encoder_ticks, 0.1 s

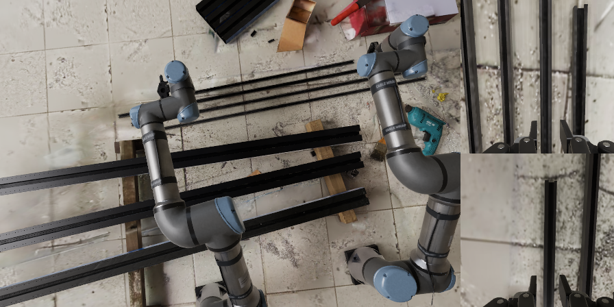R joints -97 -152 -39 -80 90 84, 836 -563 45, -1 0 -100, -100 2 1, 27. L joints -87 -151 -39 -80 90 -85, 861 243 48, 0 0 -100, 100 -4 0, 27. Camera 487 147 1198, 9 -2 -100, -23 -97 0
945,324,1604,1140,3073,3007,27,1055,329,1603,1139,3074,1077,27

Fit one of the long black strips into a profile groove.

941,328,1599,1143,3073,3004,26,1055,331,1598,1141,3073,1077,27
